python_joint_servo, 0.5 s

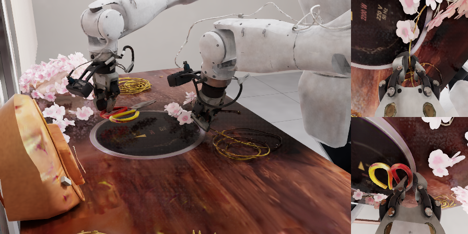R joints -19 -62 15 -43 -23 -12 73, 529 -292 38, 2 1 -100, 49 -87 0, 12. L joints 39 -82 -12 -81 42 -5 -65, 315 -99 33, 1 -36 -93, -95 -29 10, 4. Camera 747 725 438, -36 -85 -38, -92 39 0
right.servo_j([-0.328, -1.086, 0.253, -0.745, -0.406, -0.215, 1.267])
right.gripper.move(0.012)
left.servo_j([0.688, -1.437, -0.216, -1.415, 0.734, -0.088, -1.126])
left.gripper.move(0.004)

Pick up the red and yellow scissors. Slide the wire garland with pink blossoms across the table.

right.servo_j([-0.317, -0.901, 0.321, -1.066, -0.352, -0.079, 1.291])
right.gripper.move(0.000)
left.servo_j([0.742, -1.391, -0.265, -1.477, 0.754, 0.121, -1.132])
left.gripper.move(0.000)
